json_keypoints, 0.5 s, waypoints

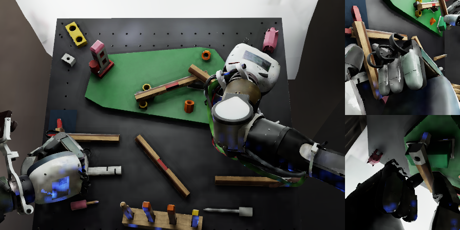R 530 -106 55, 45 62 -64, -76 64 9, 18, tips 41 92 65, 42 49 70, 23 74 2, 36 73 -13, 47 71 -29. L 428 204 23, 49 6 -87, 9 -100 -1, 13, tips 35 -90 74, 32 -49 76, 25 -73 17, 41 -70 5, 56 -67 -8. Camera 153 -24 854, 38 1 -93, -4 -100 -3
{"right": {"points": [476.0, -180.6, 132.2, 544.7, -118.4, 53.6, 516.0, -94.1, 56.9], "thumb": [40.7, 92.2, 64.8], "index": [42.4, 48.7, 69.9], "middle": [22.6, 74.1, 1.8], "ring": [35.9, 73.0, -13.0], "little": [47.3, 70.8, -28.9]}, "left": {"points": [369.8, 197.5, 127.4, 429.8, 188.3, 22.6, 426.7, 220.7, 23.1], "thumb": [34.9, -90.2, 74.1], "index": [32.2, -49.3, 76.2], "middle": [25.5, -73.1, 16.8], "ring": [40.8, -69.8, 4.8], "little": [56.3, -66.7, -7.6]}}

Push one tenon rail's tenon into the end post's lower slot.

{"right": {"points": [477.3, -181.3, 158.0, 549.2, -121.7, 79.5, 515.7, -93.1, 83.0], "thumb": [40.7, 91.9, 64.7]}, "left": {"points": [370.6, 197.9, 148.2, 431.1, 194.2, 44.2, 429.2, 214.1, 44.3]}}
